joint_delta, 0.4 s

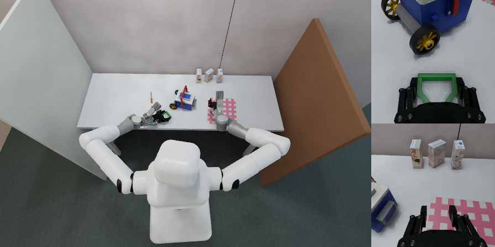R joints 104 63 -127 -113 104 -8 -44, 570 -245 141, 91 3 -42, 4 -100 0, 38. L joints -86 44 123 -87 -85 -5 -10, 533 83 17, 51 -69 -51, -80 -59 1, 64. Camera -180 -25 1245, 46 -2 -89, -3 -100 1

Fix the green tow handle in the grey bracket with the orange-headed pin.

R500500500500500500500501 L506495500508505489496509
